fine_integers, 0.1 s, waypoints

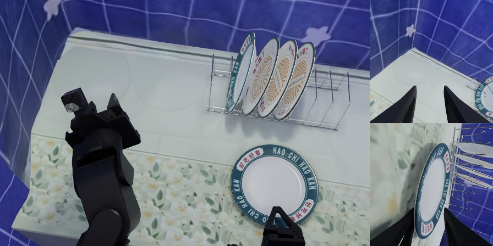R 340 -126 28, 91 8 -41, 41 5 91, 39. L 441 211 215, 90 28 -32, 37 -89 27, 38. Camera 110 19 811, 47 7 -88, 15 -99 0
33995,-12616,2831,14486,15989,10221,3942,44076,21127,21544,-24334,-7369,-18265,3773

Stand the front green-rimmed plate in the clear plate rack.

34018,-12670,2853,14512,15928,10235,3962,44117,21045,21532,-24382,-7375,-18260,3814
